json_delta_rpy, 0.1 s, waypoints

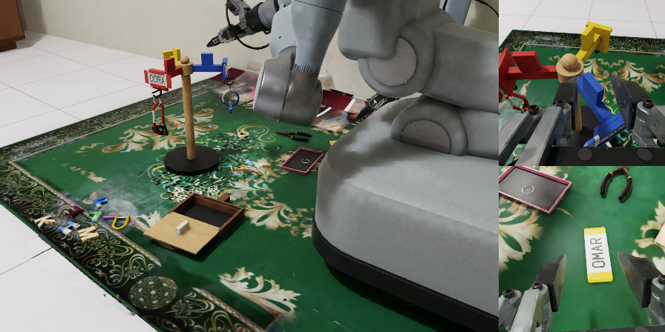R 178 -366 85, 56 43 -71, 60 -80 -1, 52. L 467 2 373, 88 3 -47, 3 -100 0, 32. Camera -365 993 696, 51 -71 -48, -81 -58 -1

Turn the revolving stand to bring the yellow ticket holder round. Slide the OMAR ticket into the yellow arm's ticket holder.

{"right": {"position": {"x": -9.5, "y": -12.7, "z": -11.8}, "rotation": {"roll": 1.4, "pitch": 1.0, "yaw": -0.6}}, "left": {"position": {"x": 0.6, "y": -1.8, "z": 0.2}, "rotation": {"roll": 0.0, "pitch": -0.1, "yaw": 0.0}, "grip": 0.31}}
